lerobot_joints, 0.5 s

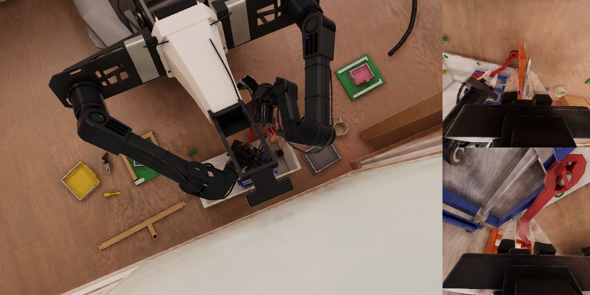R joints 49 143 -103 0 -27 77, 181 60 56, -15 19 -97, -74 -67 -2, 23. L joints -46 125 -15 -75 40 141, 78 151 153, 1 0 -100, -17 98 -1, 17. Camera 328 -115 1494, -13 6 -99, 42 91 0
{"right_j1.pos": 48.8, "right_j2.pos": 142.8, "right_j3.pos": -103.2, "right_j4.pos": 0.3, "right_j5.pos": -27.1, "right_j6.pos": 76.9, "right_grip.pos": 22, "left_j1.pos": -46.1, "left_j2.pos": 124.7, "left_j3.pos": -14.7, "left_j4.pos": -74.9, "left_j5.pos": 40.5, "left_j6.pos": 140.7, "left_grip.pos": 17}

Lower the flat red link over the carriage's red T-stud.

{"right_j1.pos": 51.2, "right_j2.pos": 135.5, "right_j3.pos": -93.8, "right_j4.pos": -1.0, "right_j5.pos": -28.9, "right_j6.pos": 78.6, "right_grip.pos": 23, "left_j1.pos": -46.1, "left_j2.pos": 124.7, "left_j3.pos": -14.7, "left_j4.pos": -74.9, "left_j5.pos": 40.5, "left_j6.pos": 140.7, "left_grip.pos": 4}
